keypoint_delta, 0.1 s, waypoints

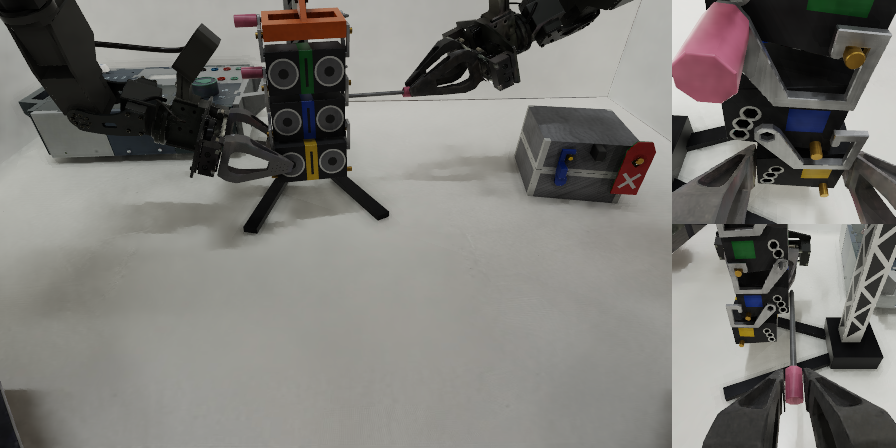R 101 177 518, -90 40 -17, -18 1 98, 11. L -72 234 446, 92 36 13, 15 -4 -99, 54. Camera 315, -1 61 79, 100 2 0

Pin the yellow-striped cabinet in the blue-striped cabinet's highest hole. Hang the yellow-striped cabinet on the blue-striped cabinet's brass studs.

R500500500499501507501501494 L499500512494502542506498461
